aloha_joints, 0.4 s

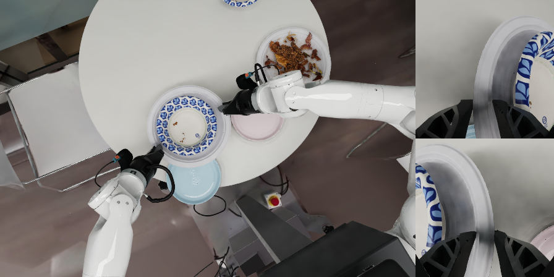R joints -38 -38 18 -107 132 25 -44, 442 -51 108, 33 47 -81, 1 -87 -50, 15. L joints 53 -19 -32 -107 -129 33 28, 432 192 110, 38 -45 -81, 7 -86 50, 18. Camera 305 84 971, 8 -5 -100, -50 -86 0
[0.922, -0.328, -0.562, -1.869, -2.250, 0.571, 0.494, 0.25, -0.661, -0.667, 0.313, -1.870, 2.297, 0.438, -0.772, 0.21]

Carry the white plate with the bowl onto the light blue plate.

[1.085, 0.016, -0.504, -2.094, -2.197, 0.397, 0.254, 0.00, -0.765, -0.652, 0.288, -2.117, 2.238, 0.269, -0.884, 0.00]
